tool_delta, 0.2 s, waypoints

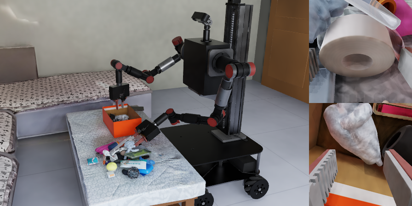R -241 762 2006, 0 100 -1, -74 -1 -68, 38. L -127 834 1615, -76 46 -46, -52 0 86, 66. Camera 869, 0 34 94, 100 0 0

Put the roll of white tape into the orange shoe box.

R500499502500500499499 L503500506500500500492
